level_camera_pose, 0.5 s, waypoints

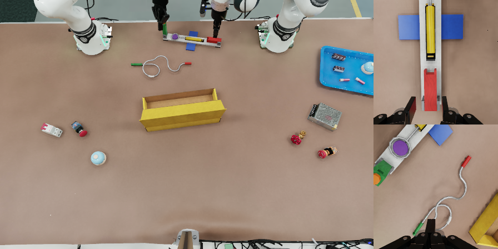R -139 863 837, -9 92 -38, 59 -26 -77, 1. L 148 955 888, -1 100 0, 16 0 99, 42. Camera 1044, -1 94 35, 100 1 0
R465716459491592462559474423001 L537739472499600500516500599042

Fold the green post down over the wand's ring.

R459720488497588453599495484000 L537739472499600500517500599042
